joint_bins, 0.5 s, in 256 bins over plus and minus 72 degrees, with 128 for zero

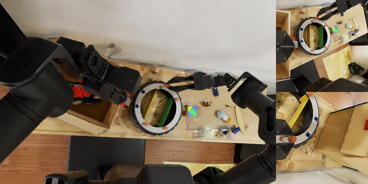R joints 41 -156 15 -101 -89 -51 49, 410 -169 165, -13 69 -71, 98 18 0, 15. L joints 6 137 29 -111 85 10 -77, 314 113 419, -20 -54 -82, -94 34 0, 0. Camera 277 230 1019, 9 -27 -96, 8 -96 28

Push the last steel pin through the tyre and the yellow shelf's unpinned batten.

131 128 128 129 129 127 126 28 128 128 128 128 128 128 128 0
